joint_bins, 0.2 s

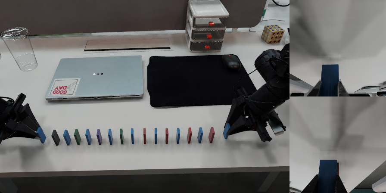R joints 2 94 55 -48 -30 96, 276 -197 44, 1 51 -86, -100 4 1, 20. L joints 21 110 72 -66 33 -62, 301 314 45, -3 -59 -81, 100 -4 -1, 20. Camera -100 35 520, 74 -2 -68, -5 -100 -3

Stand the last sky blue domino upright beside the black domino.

130 129 126 133 126 130 30 126 129 125 133 128 126 30
